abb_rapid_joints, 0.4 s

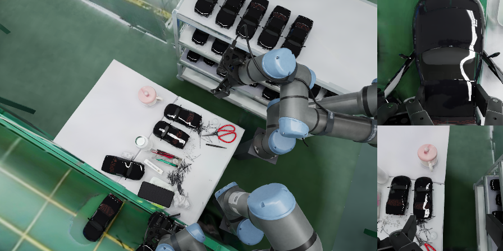R joints -73 -54 -112 -76 82 15, 379 -272 417, 48 0 -88, -2 -100 0, 88. L joints -37 -83 -142 -44 90 58, 304 394 50, 1 0 -100, -9 -100 0, 65. Camera 352 75 1212, 7 -18 -98, -92 -40 0
T_ROB_R: MoveAbsJ [-73.1,-54.5,-112.3,-75.6,82.0,15.4], vmax, fine, tool0;
T_ROB_R: g_MoveTo 87.6;
T_ROB_L: MoveAbsJ [-36.8,-83.5,-141.6,-44.4,90.0,57.5], vmax, fine, tool0;
T_ROB_L: g_MoveTo 65.0;

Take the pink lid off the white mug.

T_ROB_L: MoveAbsJ [-36.6,-82.5,-141.1,-46.3,89.7,57.8], vmax, fine, tool0;
T_ROB_L: g_MoveTo 74.8;
